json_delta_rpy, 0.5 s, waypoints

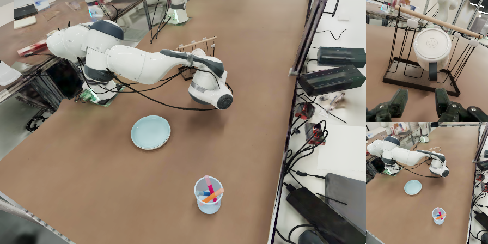R 530 260 74, -56 77 -30, 70 63 33, 42. Camera 889 -582 738, -36 56 -75, 89 43 -11

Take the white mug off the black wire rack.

{"arm": {"position": {"x": 1.8, "y": 1.8, "z": 18.6}, "rotation": {"roll": 3.3, "pitch": -0.3, "yaw": -0.4}}}
